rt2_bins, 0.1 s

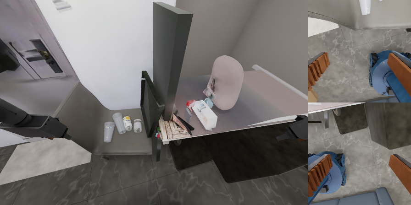R 489 -487 453, 12 0 -99, 0 -100 0, 68. L 517 399 386, 9 -1 -100, -2 -100 1, 68. Base. Head 0 48. Camera 332 2 813, 67 0 -74, 0 -100 0

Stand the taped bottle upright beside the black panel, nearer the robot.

0 128 128 128 128 128 128 0 128 128 128 128 128 128 0 132 127 127 128 128
